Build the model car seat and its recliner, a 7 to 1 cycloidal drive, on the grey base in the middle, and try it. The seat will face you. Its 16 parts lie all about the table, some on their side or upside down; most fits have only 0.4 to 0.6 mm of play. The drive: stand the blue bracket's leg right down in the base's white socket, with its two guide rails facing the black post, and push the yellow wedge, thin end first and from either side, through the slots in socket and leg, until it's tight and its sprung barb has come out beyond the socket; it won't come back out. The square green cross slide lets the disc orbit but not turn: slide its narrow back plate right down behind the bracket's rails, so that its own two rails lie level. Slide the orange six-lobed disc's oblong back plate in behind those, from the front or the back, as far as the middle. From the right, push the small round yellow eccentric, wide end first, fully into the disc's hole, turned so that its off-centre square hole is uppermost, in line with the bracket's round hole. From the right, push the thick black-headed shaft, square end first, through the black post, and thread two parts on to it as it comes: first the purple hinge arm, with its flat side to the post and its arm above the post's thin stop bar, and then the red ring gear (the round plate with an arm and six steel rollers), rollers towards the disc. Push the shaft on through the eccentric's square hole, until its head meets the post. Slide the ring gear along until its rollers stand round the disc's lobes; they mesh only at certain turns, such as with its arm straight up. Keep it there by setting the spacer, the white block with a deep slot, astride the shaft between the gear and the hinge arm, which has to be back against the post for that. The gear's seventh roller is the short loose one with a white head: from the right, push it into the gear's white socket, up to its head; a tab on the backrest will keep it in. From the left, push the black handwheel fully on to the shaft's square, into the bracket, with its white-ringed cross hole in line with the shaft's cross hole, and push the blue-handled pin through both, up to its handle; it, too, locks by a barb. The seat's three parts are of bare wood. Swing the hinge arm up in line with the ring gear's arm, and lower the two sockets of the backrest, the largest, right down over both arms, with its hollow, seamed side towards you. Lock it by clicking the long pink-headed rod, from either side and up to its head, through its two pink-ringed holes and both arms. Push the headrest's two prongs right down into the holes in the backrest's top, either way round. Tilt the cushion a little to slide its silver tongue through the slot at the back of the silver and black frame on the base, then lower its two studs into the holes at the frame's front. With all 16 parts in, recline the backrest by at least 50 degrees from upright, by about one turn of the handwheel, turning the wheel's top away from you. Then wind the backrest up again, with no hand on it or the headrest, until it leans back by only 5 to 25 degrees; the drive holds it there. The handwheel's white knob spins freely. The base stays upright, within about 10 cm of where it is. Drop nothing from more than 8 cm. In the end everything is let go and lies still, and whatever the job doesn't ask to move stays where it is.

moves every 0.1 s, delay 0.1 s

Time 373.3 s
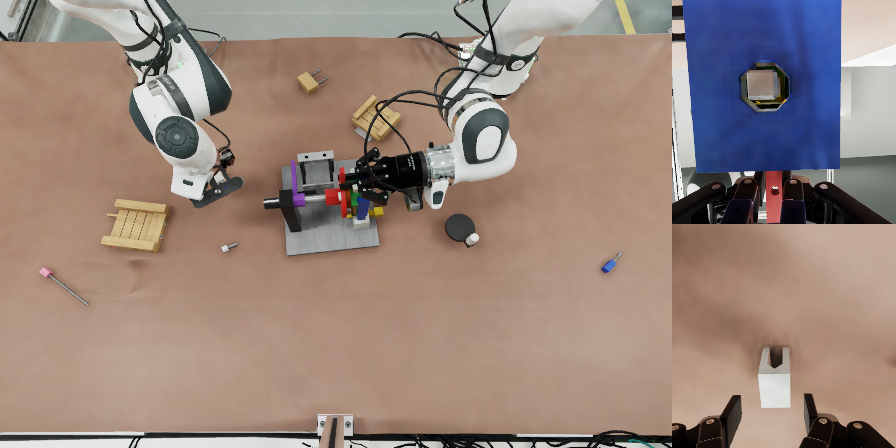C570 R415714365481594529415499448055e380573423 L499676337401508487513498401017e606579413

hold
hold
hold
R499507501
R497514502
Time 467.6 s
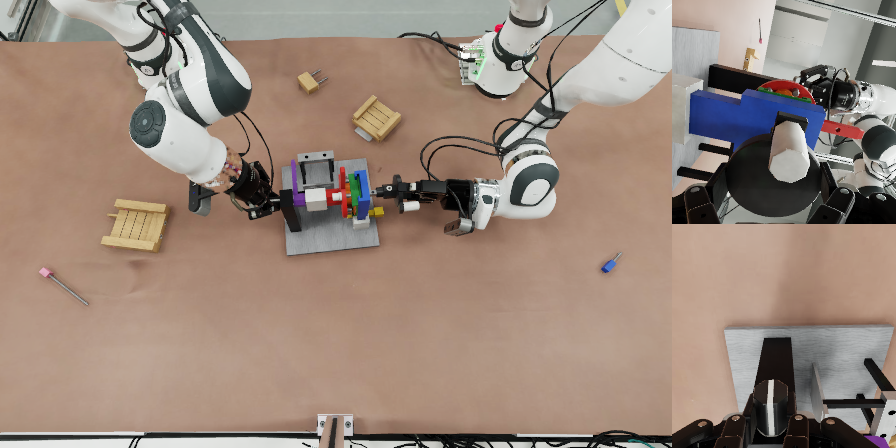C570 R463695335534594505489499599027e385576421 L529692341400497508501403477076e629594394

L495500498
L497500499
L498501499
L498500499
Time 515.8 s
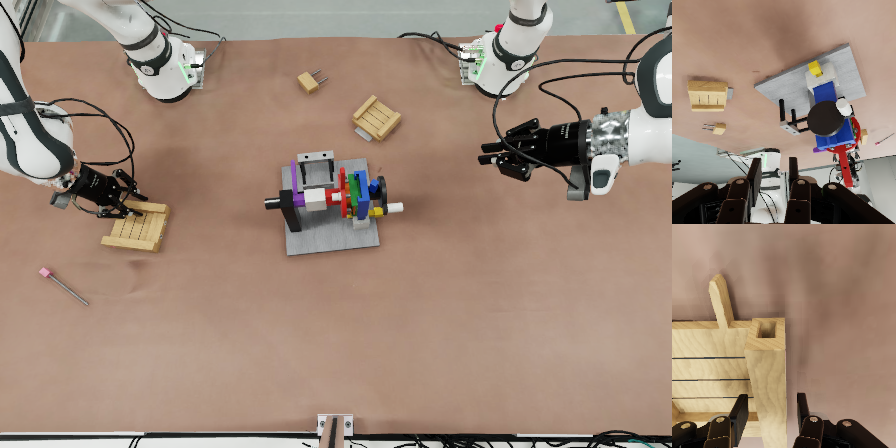C570 R363729348546589495512499599044e360575415 L572662345427563526461493408027e626567436

R500500500500499501460
R500500500500500500460
R500500501501500500474
R500500501501500500476
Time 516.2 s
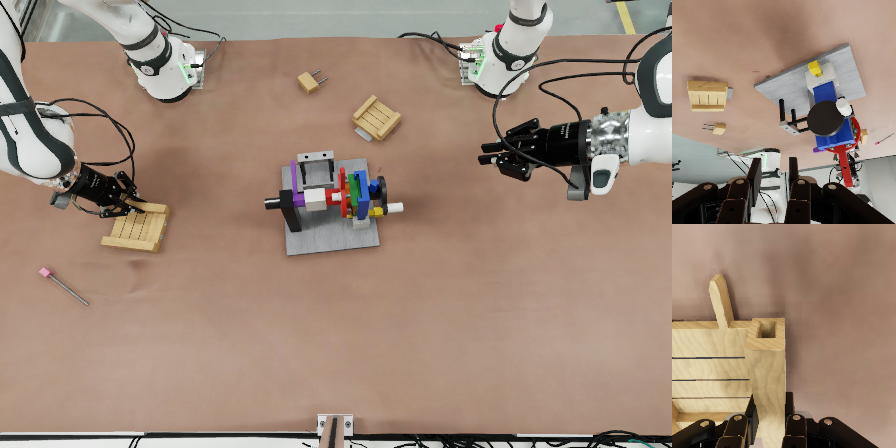C570 R363729347546589495511500599024e360575415 L572662345427563526461493408027e626566436

R500500501501500500476
R500500501501500500476
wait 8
R502484503
R504468505501498500490
R515466515500494500490
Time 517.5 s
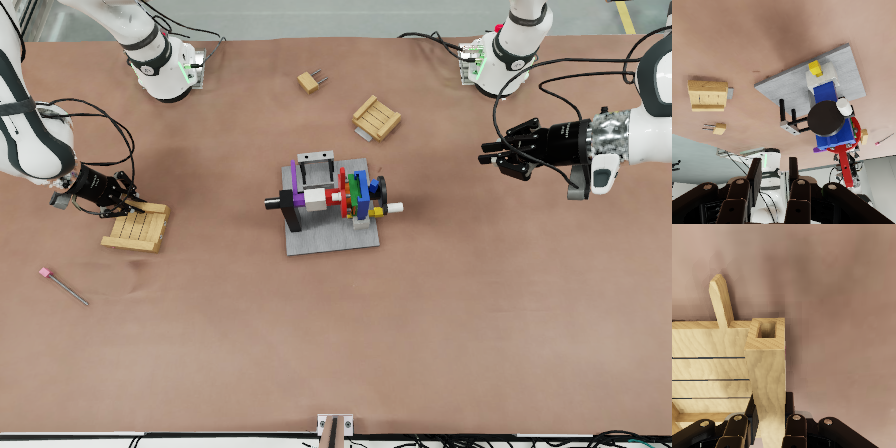C570 R363729348545589497511498599024e360575415 L572662345427563526461493408027e626566437

R526466525498490499490
R535469535497487498490
R529475534497489498490
R531479536497489498490
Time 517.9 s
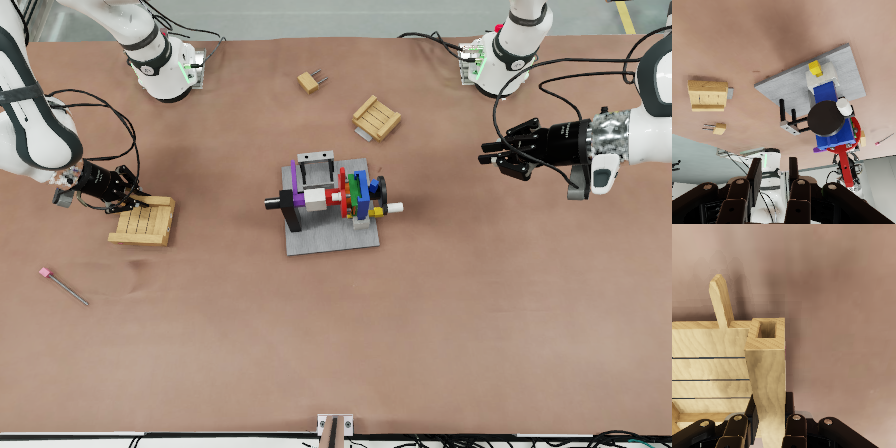C570 R369724351545589502502497600024e362573420 L572662345427563526461493408027e626566437

R531481537497487498490
R534483540497485498490
R527484533496487498490
R528484534496487498490
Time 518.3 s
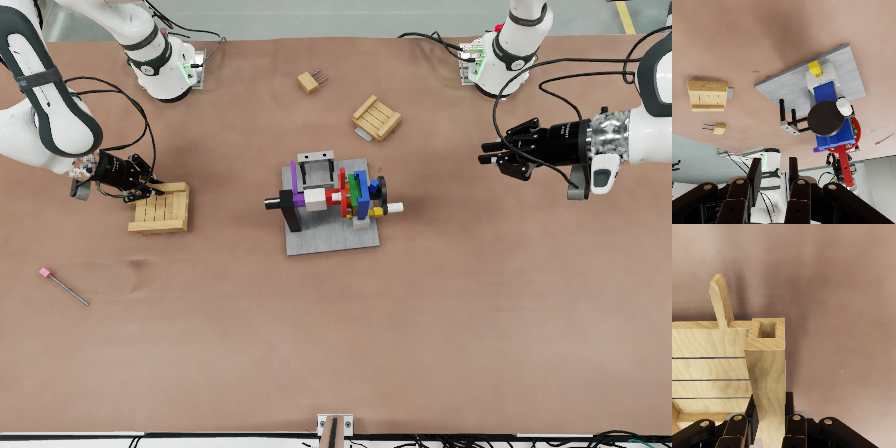C570 R378723360545589509491495599024e363570425 L572662345427563526461493408027e626566437

R528484536495486499490
R532485539495484499490
R525485532495487499490
R525485532495487499490
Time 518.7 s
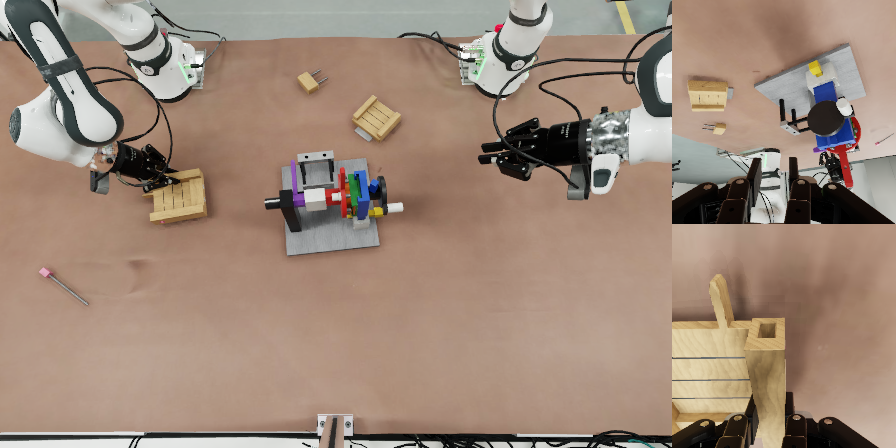C570 R387723369544588515478494597024e365569428 L572662345427563526461493408027e626566437

R525486533494486499490
R528487537494484499490
R521487531494487499490
R522487531494487499490
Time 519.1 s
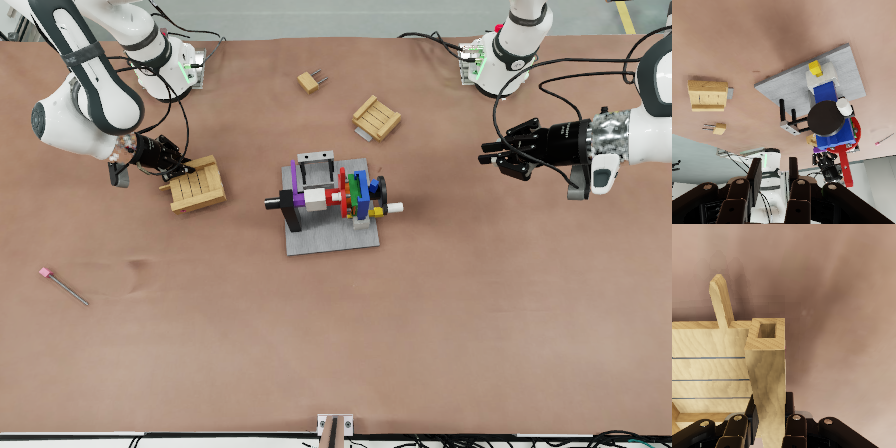C570 R396723377543588521466494594024e367568432 L572662345427563526461493408027e626566437

R523487532494486499490
R527488535494485499490
R521488529494488499490
R522489529494487499490
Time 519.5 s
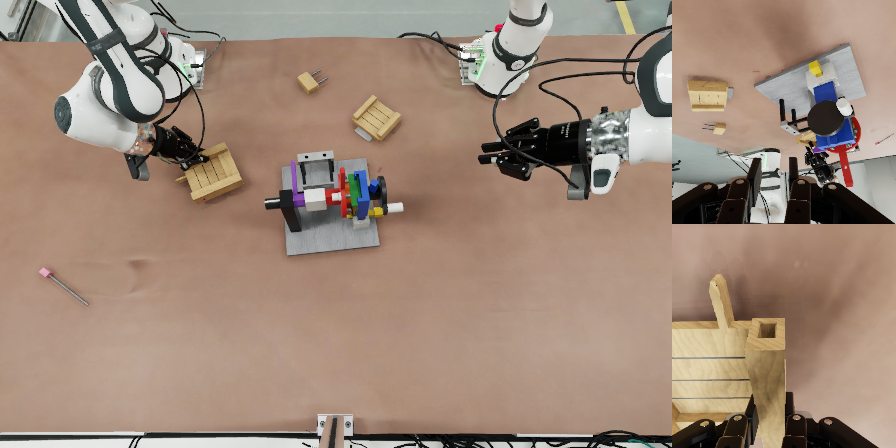C570 R405722386540588527454494588024e369567435 L572662345427563526461493408027e626566437

R523490530494487498490
R527490533494486498490
R521490527494489498490
R518495524494491497490
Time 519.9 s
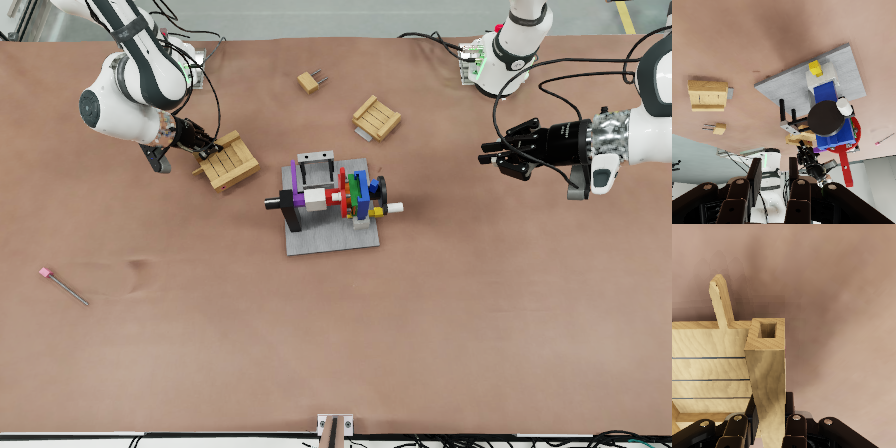C570 R413723394536588532442494581024e371567437 L572662345427563526461493408027e626566437

R515499520494494497490
R514502518495495497490
R512504516495495497490
R509504512495496497490
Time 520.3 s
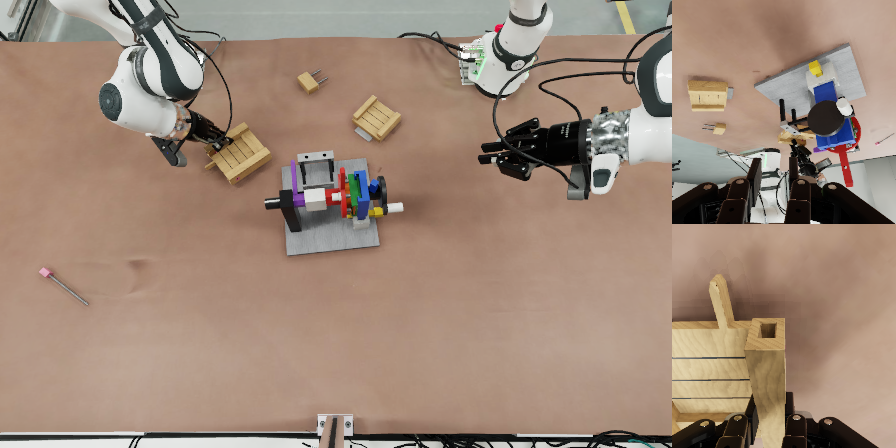C570 R419724400533588534436495576024e373567438 L572662345427563526461493408027e626566437

R504507507496498497490
R500509503496499497490
R498510501497500498490
R498511500497500498490
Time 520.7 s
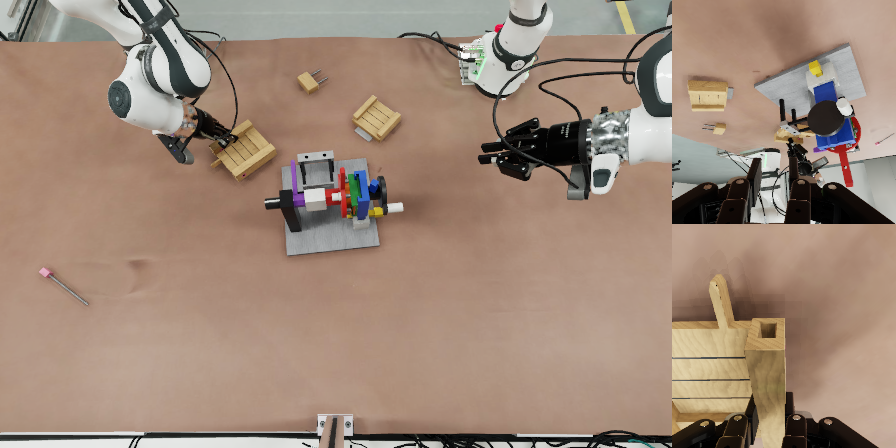C570 R421726403533588534434496575024e375567437 L572662345427563526461493408027e626566437

R499509499497500498490
R501508498497500497490
R503508497496501497490
R504505496496501497490
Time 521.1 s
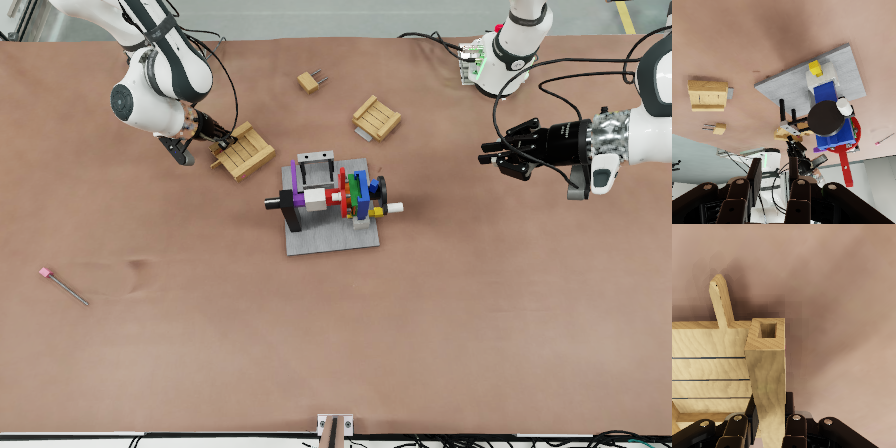C570 R420729403532588534434496575024e376568435 L572662345427563526461493408027e626566437

R503504496497500498490
R503503496497500498490
R502503496497500498490
R502503496497500498490
R502503496497500498490
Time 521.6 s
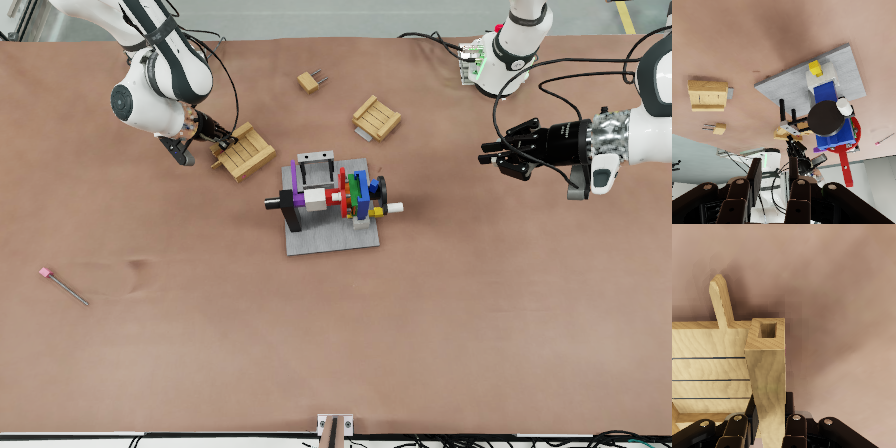C570 R420729403533588533434497575024e377568434 L572662345427563526461493408027e626566437

R502502497
R501502498
hold
hold
